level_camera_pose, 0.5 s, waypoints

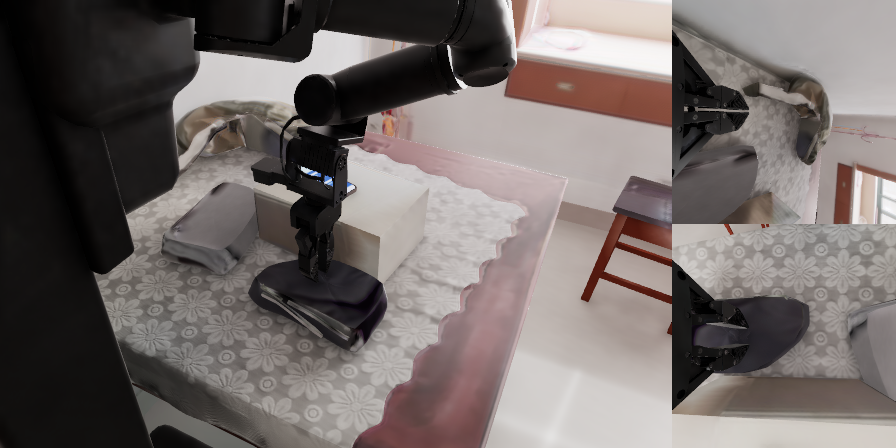R -30 664 761, 0 100 1, 55 -1 83, 26. L -408 596 1060, 26 63 73, 94 0 -34, 3. Camera 749, 1 59 81, 100 -1 0
R492666440500600501555499583026 L398649515526563573594500466003

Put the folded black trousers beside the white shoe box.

R492667440500600500555500583000 L397648516526562574594500467004
